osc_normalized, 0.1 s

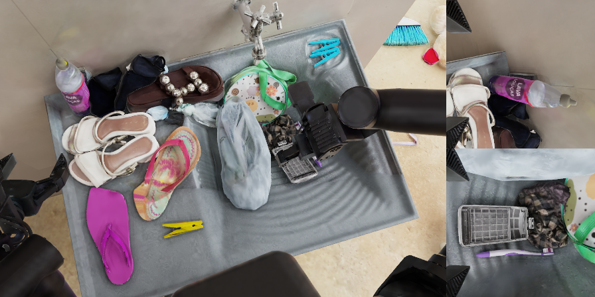R 338 -269 4, -1 -1 -100, 4 -100 1, 103. L 481 322 149, 78 -24 -58, -29 -96 1, 103. Camera 152 -2 1010, 26 -7 -96, -28 -96 0

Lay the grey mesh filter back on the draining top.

[-0.006, -0.003, -0.049, 0.003, 0.011, 0.009, -1.00, 0.000, 0.000, 0.000, 0.000, 0.000, 0.000, -1.00]
